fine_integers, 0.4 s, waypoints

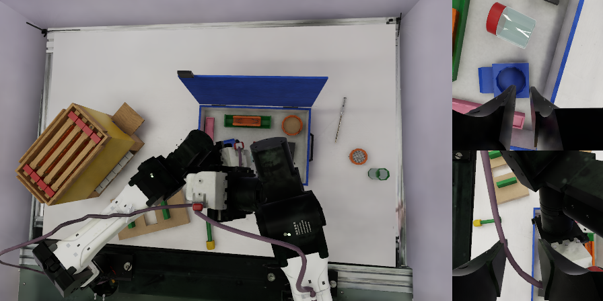R 273 -98 308, -4 84 -54, 100 1 -6, 38. L 334 -95 118, 12 -65 -75, -97 -23 5, 18. Camera 327 -194 896, 5 13 -99, 4 -99 -13
27260,-9813,30796,-16131,-15860,-8220,3823,33351,-9529,11840,20320,-15676,7173,1815

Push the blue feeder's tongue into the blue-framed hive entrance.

27259,-9813,30794,-16131,-15863,-8224,3814,33088,-10125,9209,20453,-15612,7253,1802
